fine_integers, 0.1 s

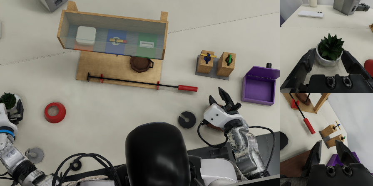R 229 -224 86, 92 12 -38, 37 -60 71, 33. L 317 402 29, 88 0 -47, 0 -100 0, 58. Camera -5 42 1085, 27 -4 -96, -16 -99 0
22930,-22399,8614,20338,11101,14507,3303,31665,40187,2904,26916,36,16146,5829

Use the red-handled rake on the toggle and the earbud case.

23249,-20046,7057,18950,13168,13577,3400,31667,40188,2907,26924,59,16143,1758
